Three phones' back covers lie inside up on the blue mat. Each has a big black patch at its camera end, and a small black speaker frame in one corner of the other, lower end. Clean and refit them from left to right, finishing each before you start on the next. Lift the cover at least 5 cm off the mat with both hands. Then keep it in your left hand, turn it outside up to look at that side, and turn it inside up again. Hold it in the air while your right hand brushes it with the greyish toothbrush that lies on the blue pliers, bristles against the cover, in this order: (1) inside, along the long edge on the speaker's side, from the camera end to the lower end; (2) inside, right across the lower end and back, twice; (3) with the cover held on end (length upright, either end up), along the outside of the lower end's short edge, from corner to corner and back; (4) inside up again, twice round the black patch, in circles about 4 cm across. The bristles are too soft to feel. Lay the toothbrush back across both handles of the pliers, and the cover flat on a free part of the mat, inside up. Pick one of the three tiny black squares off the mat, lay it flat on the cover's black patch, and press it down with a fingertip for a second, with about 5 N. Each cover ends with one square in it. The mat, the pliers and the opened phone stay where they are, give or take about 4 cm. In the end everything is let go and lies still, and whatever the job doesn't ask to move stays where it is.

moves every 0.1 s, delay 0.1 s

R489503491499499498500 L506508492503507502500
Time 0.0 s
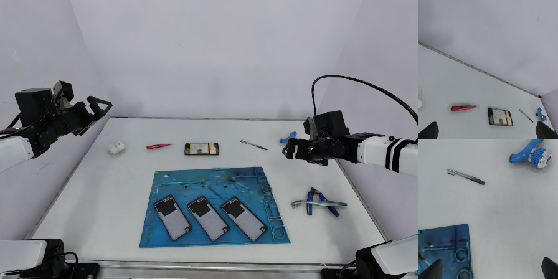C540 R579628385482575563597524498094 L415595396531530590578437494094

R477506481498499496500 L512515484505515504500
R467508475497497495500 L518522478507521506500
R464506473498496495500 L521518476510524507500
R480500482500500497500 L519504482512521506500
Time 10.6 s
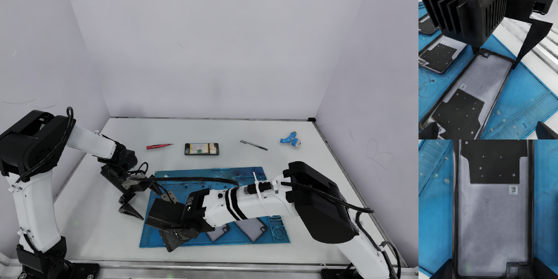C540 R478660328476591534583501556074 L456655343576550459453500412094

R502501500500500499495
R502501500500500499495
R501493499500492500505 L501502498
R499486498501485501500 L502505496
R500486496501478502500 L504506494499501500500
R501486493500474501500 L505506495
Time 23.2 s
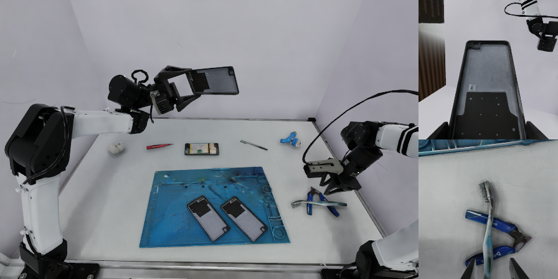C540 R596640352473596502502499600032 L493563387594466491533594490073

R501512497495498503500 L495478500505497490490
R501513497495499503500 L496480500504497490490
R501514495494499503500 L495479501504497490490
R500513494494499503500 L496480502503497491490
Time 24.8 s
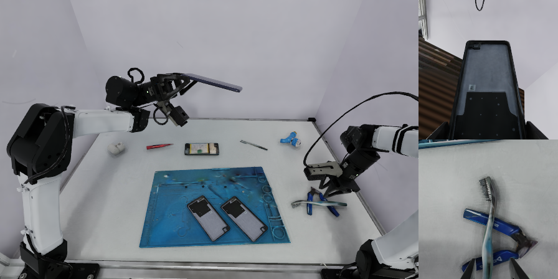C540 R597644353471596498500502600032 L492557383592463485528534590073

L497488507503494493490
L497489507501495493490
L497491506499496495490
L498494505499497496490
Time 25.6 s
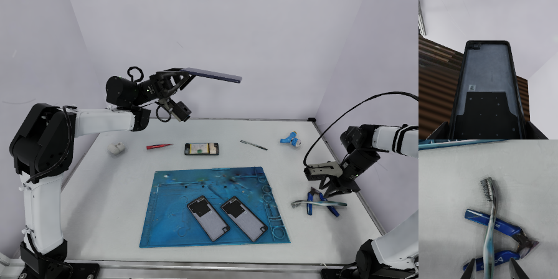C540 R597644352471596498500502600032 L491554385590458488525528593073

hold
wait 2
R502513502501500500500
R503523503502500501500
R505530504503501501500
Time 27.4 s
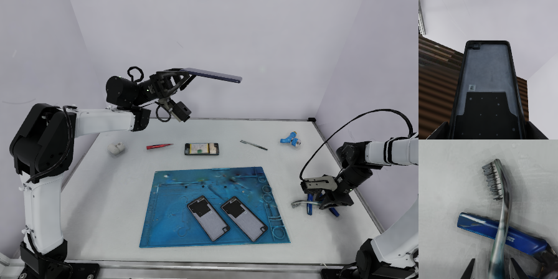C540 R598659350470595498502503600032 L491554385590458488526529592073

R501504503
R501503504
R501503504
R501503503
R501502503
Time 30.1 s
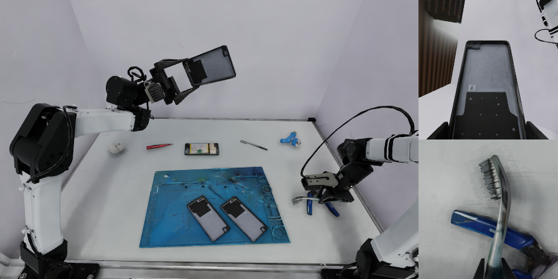C540 R598655353470595501500499600015 L492556385590457490538586466073

R495457496513490496490 L507513502452519508490
R491460498512489496490 L514525505463511510490
R491467499510491496490 L516529506473505510490
R487465505512491496490 L518535506477502511490
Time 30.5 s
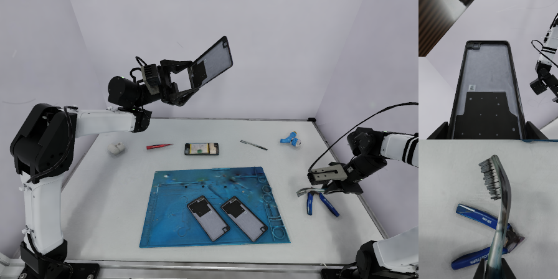C540 R598642353472595513492484598015 L494559386591459492522564426073

R485465509513493495490 L517535505480500511490
R485467511513494495490 L514532504483499510490
R484464514515493495490 L514534501485498510490
R486463514516494494490 L514535499486498510490
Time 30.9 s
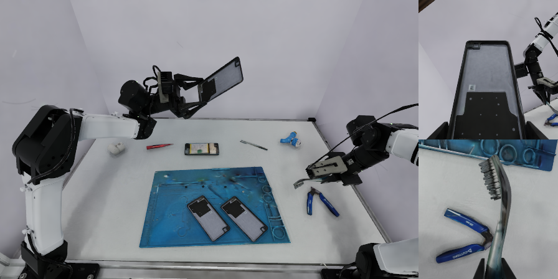C540 R592632356472593524482470594015 L500572387595470497513549414073

R488466514515495494490 L512532498488497510490
R487464514516495494490 L511533495488498510490
R487463516517495494490 L509534493489498511490
R488464517516495494490 L507532492490498511490
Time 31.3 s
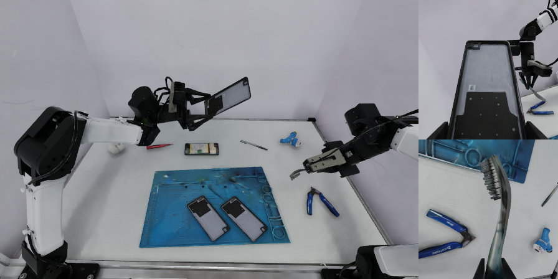C540 R587622359472590534472459587015 L505585387598481501508536407073

R487462518517495494490 L506534489491498512490
R487461519518495494490 L505535487491499512490
R486461519519494494490 L504537485491499512490
R486460519520494495490 L503538483491500513490
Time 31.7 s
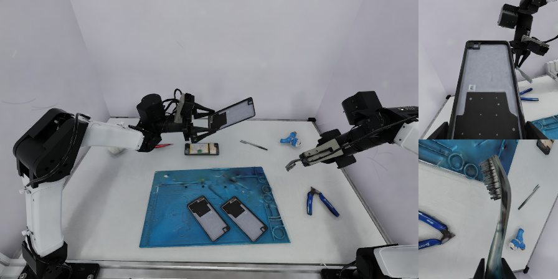C540 R582613363472586543465449579015 L508598384600494503504525403073

R486459520520494495490 L501539481491500513490
R486459520520494495490 L500539479492501514490
R490467517516496496490 L498524483495501509490
R490467518516496496490 L497523481496502509490
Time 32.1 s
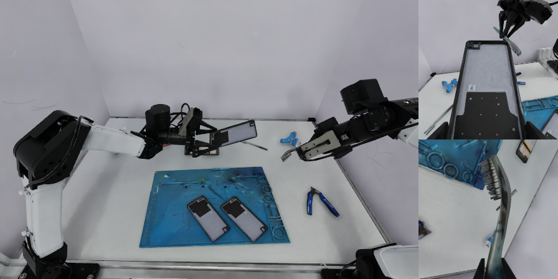C540 R577604366469580552457440568015 L509612380600508502501513401073

R488466520517496495490 L496524477496503509490
R486463521518495495490 L496526474495503509490
R475478520515498497490 L496527472495504510490
R469495518510502498490 L496526473495505509490
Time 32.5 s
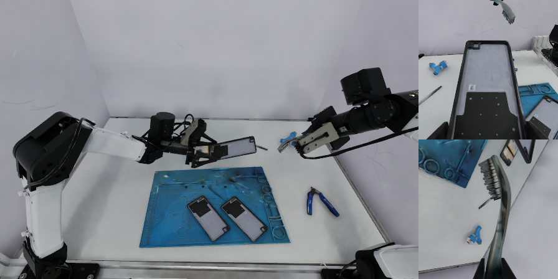C540 R572596369467574558451434557015 L509622375598519500499504400073

R462508517506505499490 L495525474495505509490
R471511516504507500490 L495517479497504506490
R474515516504509501490 L496508484499503504490
R473516515504510501490 L497500490
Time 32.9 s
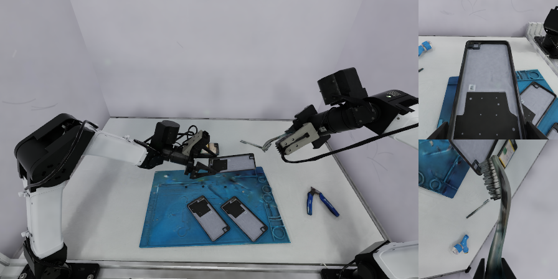C540 R560597371465573559447433552015 L508631369596529496497497400073

R466518514504509501490 L497495493502502499490
R469515513503508501490 L497492494503502498490
R470514513504508502490 L498491494503502497490
R469512514504508502490 L497491494503502497490
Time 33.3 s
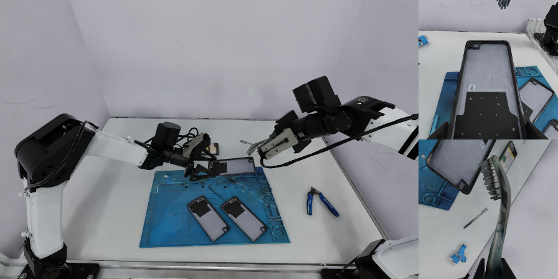C540 R550602372466573559446434552015 L508633368595531495497495400073

R463511513505507503490 L498490495503502497490
R466509512504506503490 L500489497503502497490
R471506512505507503490 L501490498503502497490
R478500513506507503490 L501494498502502498490
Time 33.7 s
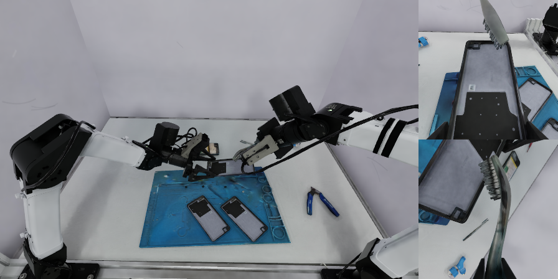C540 R539609372468575557445436553015 L507632367595531496496497400073

R479497513507507503490 L501498498
R480496512506506504490
R481494511506506504490
R485492511506506504490
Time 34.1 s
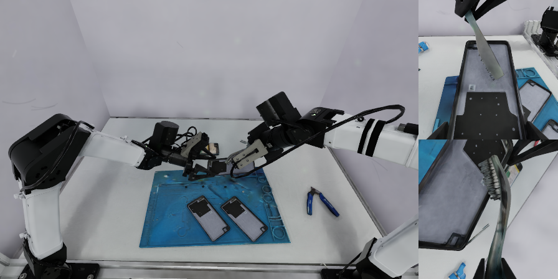C540 R534613373469576557445437554015 L508630367596529495495499400073

R486491511507506504490
R487492511506506504490
R487493511506506504490
R487493511506505504490
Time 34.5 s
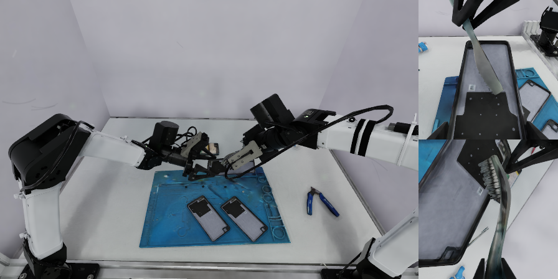C540 R531614373469576557445437554015 L508630367596529494495499400073

R489492510506505503490
R492490509506505504490
R493488509506505504490
R495488509506505504490
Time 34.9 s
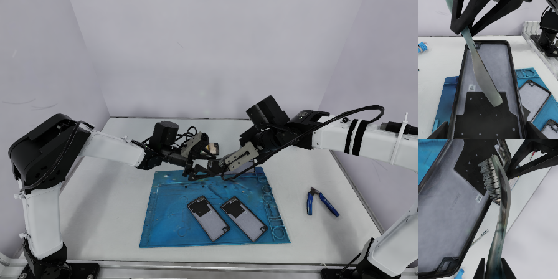C540 R529616373469576557445437554015 L508630367596529494495499400073

R495488509506505504490
R495488509506505504490
R495489508505505503490
R497492506504504502490
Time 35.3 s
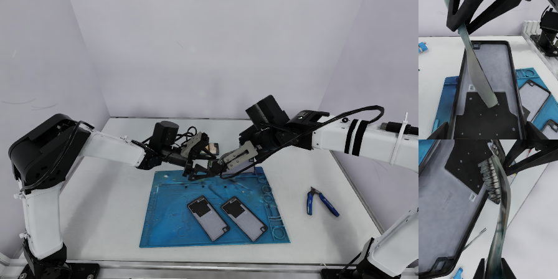C540 R529614374469574560447435554015 L508630367596529494495499400073

R499496504502502501490
hold
R501502500
R501503499
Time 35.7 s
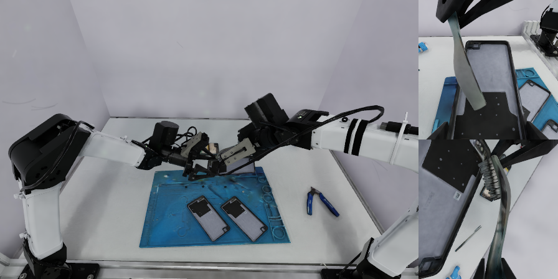C540 R528612376470571563450432553015 L508630367596529494495499400073

R501503499
R501502499
R501502499
R501502499
R501502499
R500502498
R500502498
R494515503495501501490
R489529507491503503490
R484538510488505505490
R485530509492504504490
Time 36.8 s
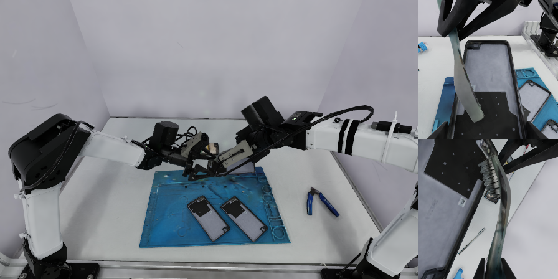C540 R527618377472575560449435557015 L508630367596529494495499400073

R487515509498502503490
R508501504502506502490 L500498501
R526496499503511500490 L501497501
R538495496503515500490 L501497501
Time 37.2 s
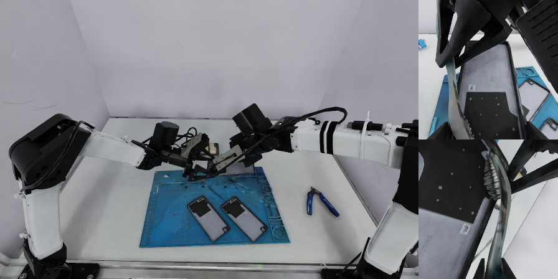C540 R523624378471577557452437561015 L507631366595530494495497400073

R550493492503517499490 L501497501
R558491490503518498490 L501497501
R553493491502516497490 L500498501
R553494488502516497490 L500498501
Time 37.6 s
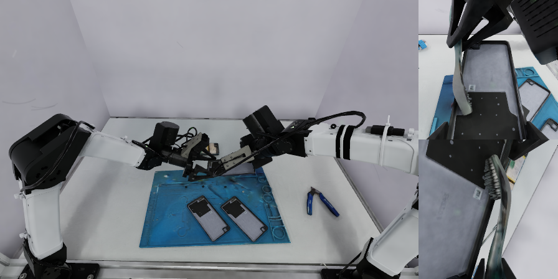C540 R534622376478575563461435565015 L508631366595530494495498400073

R553495486502517497490
R548498486501515498490
R553497486501517497490
R555497488502519497490
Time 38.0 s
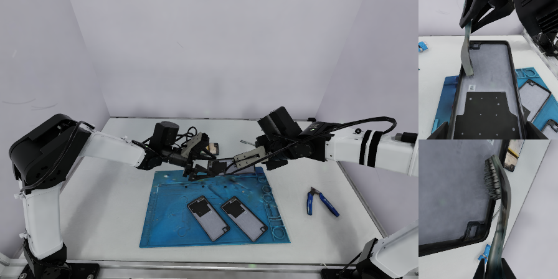C540 R545619374487573567469433567015 L508631367595529495495499400073

R544500490501515497490
R529502477500512498490
R514505465499508498490
R508508463499507497490
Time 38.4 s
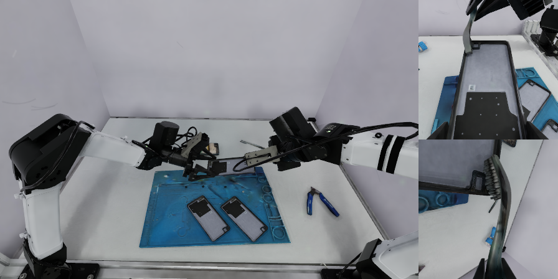C540 R554617371495572569477432569015 L508631367595529494495499400073

R505507457499503497490
R508507456500503497490
R511506463500503497490
R508503488500500498490
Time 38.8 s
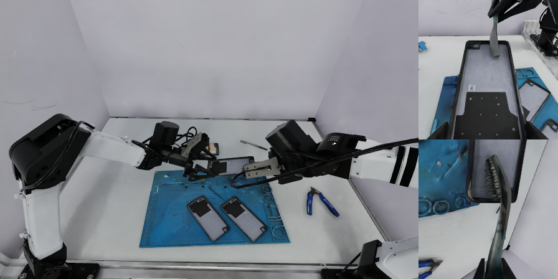C540 R551618359494572569477432569015 L508631366595529494494498400073

R504501517501498498490
R498501534500494498490 L500501502
R494500529501493499490 L500501502
R496499532500494499490
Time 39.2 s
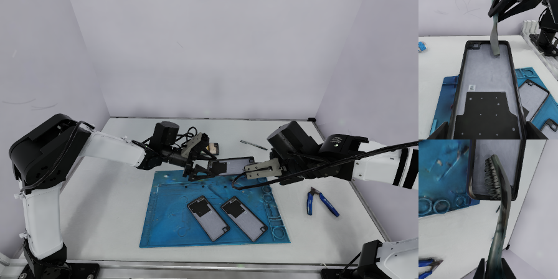C540 R552618362494572570477431569015 L508631366595529494494498400073

R501499534500497499490
R505498535
R508500511500502498490
R509502482499503497490
